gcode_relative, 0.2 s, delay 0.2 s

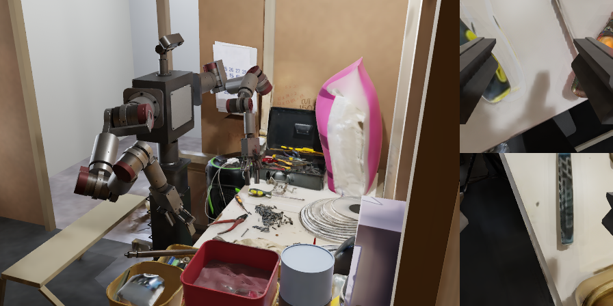R 312 -589 143, 14 39 -91, 94 -34 0, 81. L 379 -27 90, 15 -27 -95, -41 -89 19, 49. Camera 902 -1736 881, -32 88 -34, 94 35 0

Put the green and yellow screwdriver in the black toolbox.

T1 G91 G1 X0.0 Y0.0 Z0.0 A0.0 B0.0 C0.0 S82.6
T2 G91 G1 X3.0 Y4.0 Z-0.2 A0.4 B0.1 C1.5 S51.3
